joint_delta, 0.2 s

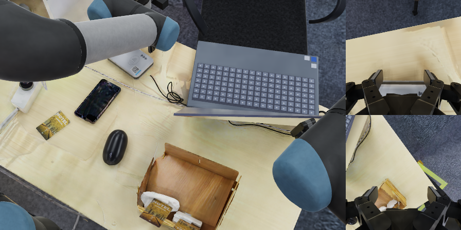R joints -204 -116 115 -90 -89 18, 337 -248 304, 1 1 -100, -66 -75 -2, 85. L joints -188 -56 94 -128 -90 7, 658 294 30, 0 0 -100, -25 -97 0, 70. Camera 12 -120 984, 42 20 -88, 43 -90 0

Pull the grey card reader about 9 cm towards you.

L500502506495500500501
